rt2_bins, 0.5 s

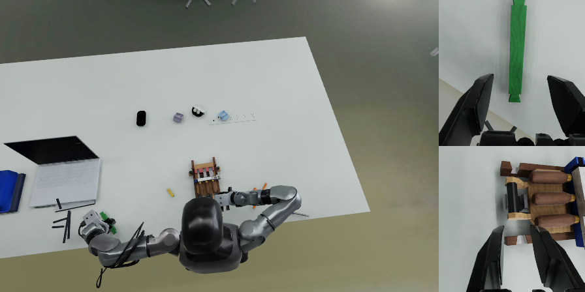R 172 -41 65, 15 63 -76, 98 1 21, 25. L 90 470 48, 21 16 -97, 62 -79 1, 55. Camera 24 -35 1083, 38 -3 -93, -7 -100 0

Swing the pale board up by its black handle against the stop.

0 130 143 125 105 146 132 177 126 129 128 129 130 127 81
